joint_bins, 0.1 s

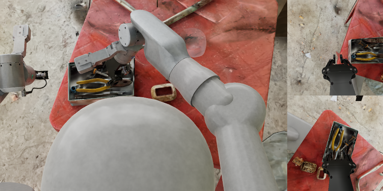R joints 78 -11 -97 -34 22 7 65, 482 156 100, -7 39 -92, 86 49 15, 41. L joints -25 64 31 -109 -126 45 71, 440 365 124, 41 10 -91, 24 -97 0, 19. Camera -18 -25 1108, 41 5 -91, 13 -99 0

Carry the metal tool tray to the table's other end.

129 129 127 124 121 121 129 67 126 129 130 128 128 127 127 68
